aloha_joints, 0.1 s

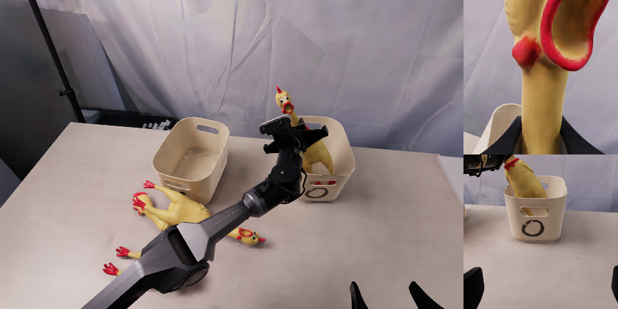R joints 5 0 -1 3 20 -4, 176 -279 192, 97 10 -23, 11 -99 2, 100. L joints -50 158 -155 75 40 -114, 564 -128 236, 98 -16 -12, -6 -83 56, 22. Camera -21 -25 727, 68 8 -73, 12 -99 0
[-0.869, 2.765, -2.701, 1.311, 0.693, -1.990, 0.22, 0.089, 0.006, -0.012, 0.051, 0.345, -0.073, 1.00]

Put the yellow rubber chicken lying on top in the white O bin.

[-0.872, 2.772, -2.712, 1.302, 0.701, -1.975, 0.00, 0.089, 0.006, -0.012, 0.051, 0.345, -0.073, 1.00]
